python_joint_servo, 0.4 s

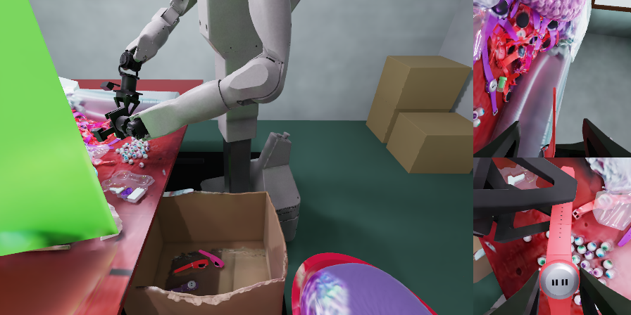R joints -39 -34 78 96 -77 -38 -23, 491 63 188, 28 48 -83, 65 -73 -21, 33. L joints 5 36 -36 -81 117 33 13, 538 108 185, 52 -83 -19, 19 -11 98, 53. Torso joints -116. Base. Camera 359 1115 633, -25 -79 -56, -95 31 0
right.servo_j([-0.675, -0.585, 1.359, 1.676, -1.342, -0.665, -0.393])
right.gripper.move(0.033)
left.servo_j([0.092, 0.634, -0.623, -1.416, 2.035, 0.573, 0.224])
left.gripper.move(0.053)
torso.move(-0.116)
base.move(0.000, 0.000, 0.000)

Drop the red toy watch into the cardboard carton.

right.gripper.move(0.027)
left.servo_j([0.112, 0.631, -0.643, -1.403, 2.036, 0.567, 0.225])
left.gripper.move(0.047)
